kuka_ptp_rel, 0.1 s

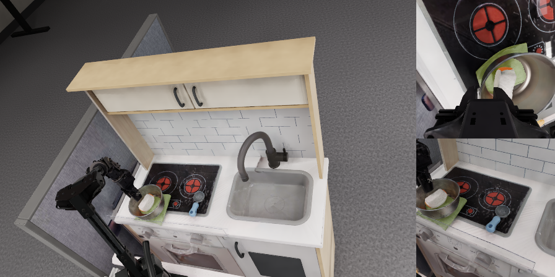R joints 38 17 17 -5 65 58, 243 174 122, -9 -19 -98, -30 -93 21, 23. Camera -185 -508 952, 57 42 -70, 28 -91 -31

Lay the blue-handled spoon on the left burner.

PTP_REL {A1 -1.46, A2 -2.46, A3 1.57, A4 -0.07, A5 0.75, A6 -2.48}
GRIP(23.6)
